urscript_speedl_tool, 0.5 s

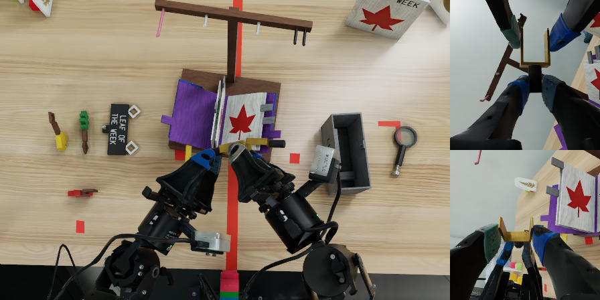R 19 599 133, -57 20 80, 41 91 6, 28. L -18 616 127, 58 -21 79, 42 90 -6, 12. Camera 822, 0 98 22, 100 0 0

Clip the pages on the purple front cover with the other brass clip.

speedl(in_tool([0.001, 0.003, 0.001, 0.00, 0.00, 0.02]), a=5) # right
rq_move(150) # right
speedl(in_tool([0.000, -0.001, 0.002, 0.01, 0.00, 0.01]), a=5) # left
rq_move(255) # left
